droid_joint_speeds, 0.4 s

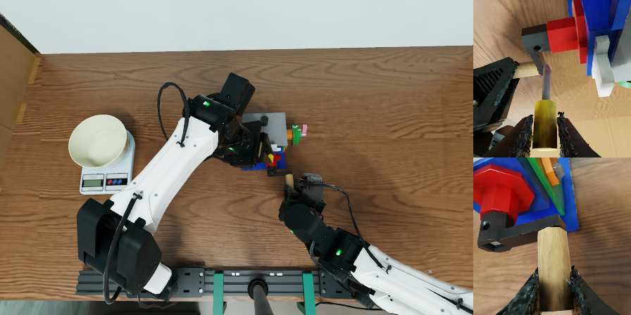R joints 54 64 16 7 31 48, 235 -79 91, 80 21 -57, 1 -95 -33, 18. L joints -29 101 86 -60 34 -111, 291 -13 184, -8 -59 -81, 98 -19 4, 13. Camera 68 33 799, 34 4 -94, 0 -100 -4

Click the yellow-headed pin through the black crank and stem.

[-0.01, -0.01, -0.01, -0.01, 0.00, 0.00, 0.88, -0.06, 0.06, 0.04, -0.02, -0.08, -0.06, 1.00]
